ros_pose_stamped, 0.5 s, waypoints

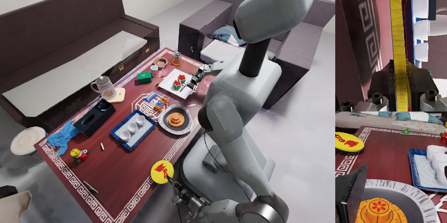R 319 -92 213, -3 99 -10, 99 5 13, 67. L 59 407 56, 96 -10 -26, 25 -3 97, 8. Camera -49 535 1035, 36 -43 -83, -76 -65 0
right_pose: {position: {x: 0.3190, y: -0.0921, z: 0.2126}, orientation: {x: -0.480, y: -0.566, z: -0.496, w: 0.450}}
right_gripper: {position: 0.0673}
left_pose: {position: {x: 0.0590, y: 0.4073, z: 0.0555}, orientation: {x: 0.587, y: 0.532, z: 0.410, w: 0.452}}
left_gripper: {position: 0.0080}

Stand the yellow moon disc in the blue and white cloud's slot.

right_pose: {position: {x: 0.3189, y: -0.0921, z: 0.2124}, orientation: {x: -0.480, y: -0.567, z: -0.496, w: 0.450}}
right_gripper: {position: 0.0682}
left_pose: {position: {x: 0.1092, y: 0.4301, z: 0.1409}, orientation: {x: 0.655, y: 0.429, z: 0.419, w: 0.460}}
left_gripper: {position: 0.0000}
